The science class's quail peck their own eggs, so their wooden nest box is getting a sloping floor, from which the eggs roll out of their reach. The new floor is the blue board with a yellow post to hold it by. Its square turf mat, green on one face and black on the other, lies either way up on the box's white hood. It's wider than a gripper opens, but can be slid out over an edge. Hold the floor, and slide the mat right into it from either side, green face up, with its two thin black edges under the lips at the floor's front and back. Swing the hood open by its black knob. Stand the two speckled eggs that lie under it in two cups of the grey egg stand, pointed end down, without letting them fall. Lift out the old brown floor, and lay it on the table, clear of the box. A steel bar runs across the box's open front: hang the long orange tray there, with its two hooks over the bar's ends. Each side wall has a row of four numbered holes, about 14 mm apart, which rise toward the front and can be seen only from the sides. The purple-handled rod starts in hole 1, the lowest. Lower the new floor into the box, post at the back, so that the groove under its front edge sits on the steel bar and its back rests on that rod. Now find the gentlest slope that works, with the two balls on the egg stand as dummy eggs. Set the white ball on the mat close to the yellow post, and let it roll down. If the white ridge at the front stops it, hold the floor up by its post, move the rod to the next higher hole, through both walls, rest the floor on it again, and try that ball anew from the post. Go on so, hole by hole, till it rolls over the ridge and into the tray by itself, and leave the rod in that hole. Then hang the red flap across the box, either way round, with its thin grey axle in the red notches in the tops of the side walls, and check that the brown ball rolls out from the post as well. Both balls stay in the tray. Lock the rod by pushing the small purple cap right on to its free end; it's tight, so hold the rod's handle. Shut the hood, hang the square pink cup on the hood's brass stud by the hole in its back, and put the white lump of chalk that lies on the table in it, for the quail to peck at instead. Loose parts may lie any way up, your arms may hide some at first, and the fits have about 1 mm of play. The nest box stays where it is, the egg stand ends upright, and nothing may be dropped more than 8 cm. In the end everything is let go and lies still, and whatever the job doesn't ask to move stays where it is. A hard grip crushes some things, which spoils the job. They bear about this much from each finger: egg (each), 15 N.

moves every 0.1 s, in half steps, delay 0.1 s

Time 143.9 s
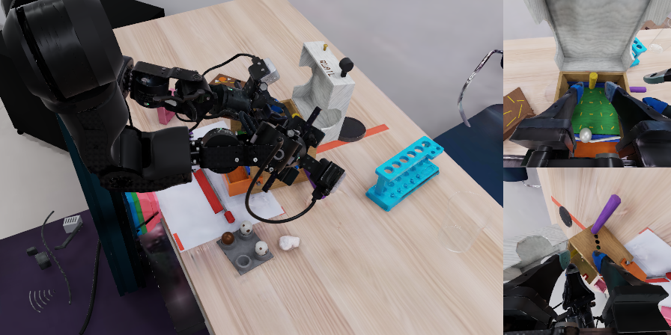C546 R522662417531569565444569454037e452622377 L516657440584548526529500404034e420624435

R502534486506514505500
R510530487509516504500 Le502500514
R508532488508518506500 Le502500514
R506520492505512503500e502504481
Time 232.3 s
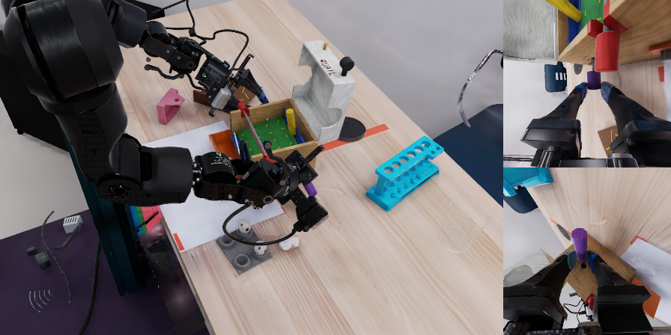C546 R523675416539564566430568476016e452623373 L505674465582548469445582483022e424614467

L492500523
L493500523
L494500528
L495500531
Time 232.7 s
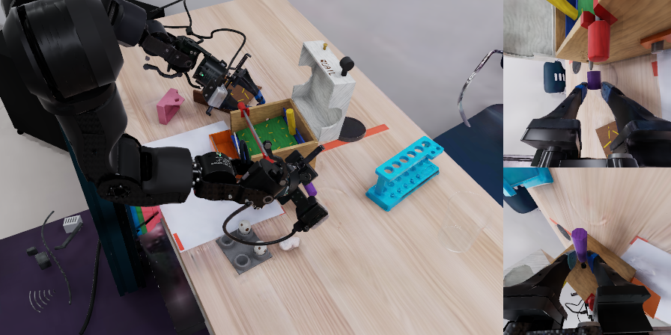C546 R523675416539564566430568476016e452623373 L503675466581549467444581483022e424614467

L497496530
L501496521
L505496509
L506496501
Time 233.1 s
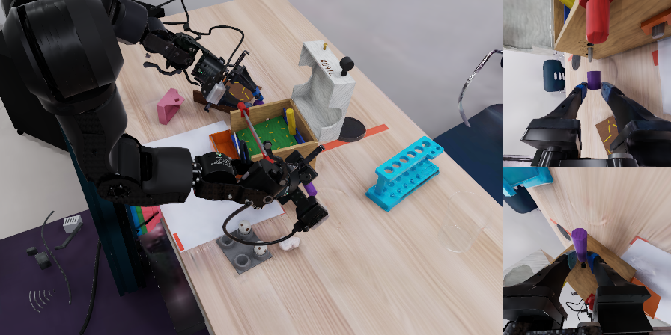C546 R523675416539564566430568476016e452623373 L502675469581549467444581483022e425613468

L506496496
L504498497
hold
L498502504
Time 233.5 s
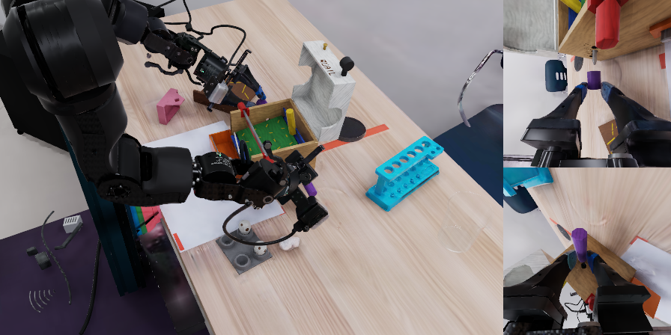C546 R523675416539564566430568476016e452623373 L503674468582548468445582484022e425614468

L498502504
L498500504
L498500504
hold
L500500504
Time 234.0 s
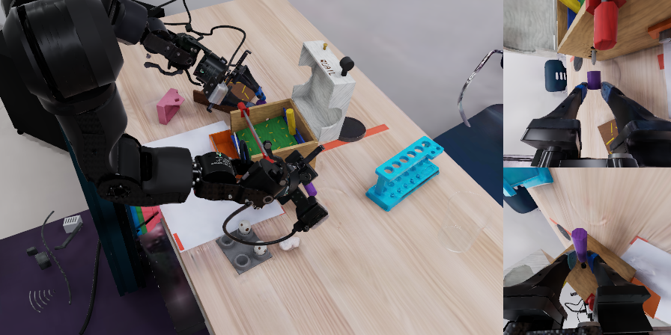C546 R523675416539564566430568476016e452623373 L503674468582548468445582484022e425614468

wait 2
L503500495
L504500486
L507500481
L506500478
L504500482
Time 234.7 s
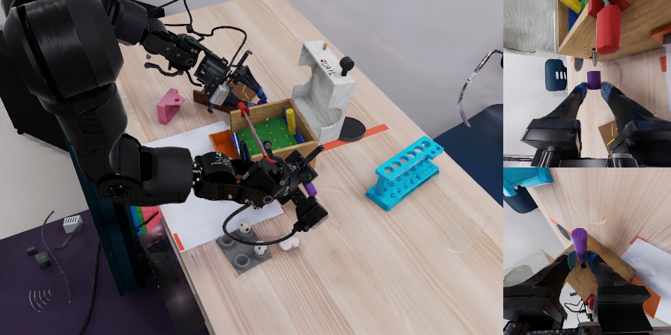C546 R523675416539564566430568476016e452623373 L504674467582548469445582483022e424614468

L506500478
L505502480
L503502479
L501502483
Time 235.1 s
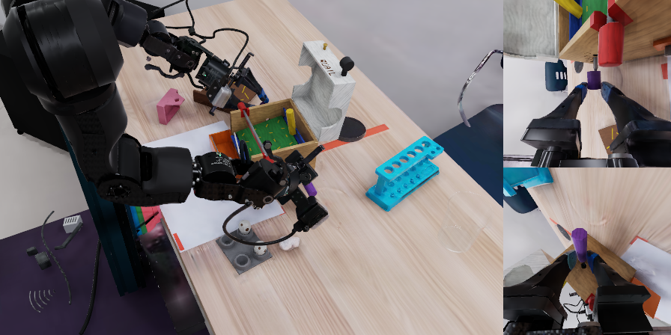C546 R523675416539564566430568476016e452623373 L505674465582548470445582483022e424614467

L501500487
L502500492
L502500492
L502500492
L502500492
